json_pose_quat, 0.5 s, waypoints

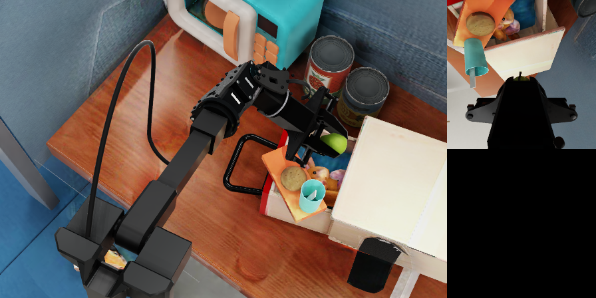R 371 -31 206, 31 -68 -66, 95 19 25, 19. Camera 28 -131 915, 32 26 -91, 63 -77 0
{"arm": {"position": [0.371, -0.031, 0.206], "rotation": [0.379, 0.615, 0.673, -0.160], "gripper": 0.019}}

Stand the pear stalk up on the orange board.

{"arm": {"position": [0.369, -0.017, 0.203], "rotation": [0.396, 0.733, 0.543, -0.105], "gripper": 0.012}}
